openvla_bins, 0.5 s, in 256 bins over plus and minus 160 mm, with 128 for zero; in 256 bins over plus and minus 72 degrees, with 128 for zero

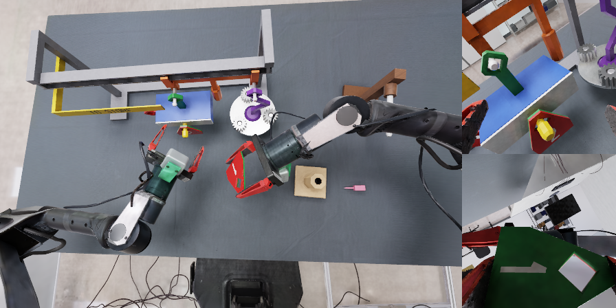R 12 44 454, -80 51 32, 23 76 -61, 80. L -117 -31 522, 36 -83 42, 81 50 30, 94. Camera 717, -7 -15 -99

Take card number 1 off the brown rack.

128 128 128 128 128 128 164 138 144 117 127 114 147 246
